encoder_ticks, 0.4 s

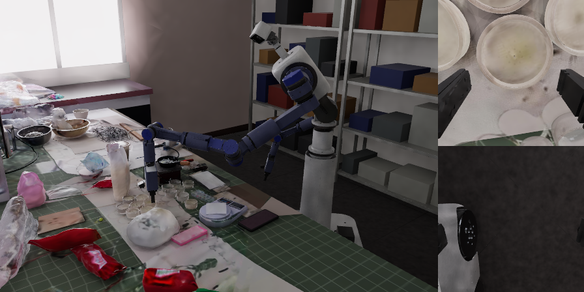R joints -96 78 100 -103 20 46 -8, 270 -432 -267, 24 -2 -97, -1 -100 2, 82. L joints -8 67 -53 -49 -43 96 -32, 713 568 50, -1 0 -100, 39 -92 0, 60. Base. Head 26 61. Camera 178 2027 839, 16 -93 -34, -99 -17 0
961,2933,3191,875,2271,2572,1955,82,1962,2810,1442,1488,1564,3137,1680,60,0,0,2048,2344,2741

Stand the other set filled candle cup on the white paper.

961,2933,3191,875,2271,2572,1955,81,1965,2810,1442,1491,1564,3132,1681,60,0,0,2048,2343,2740
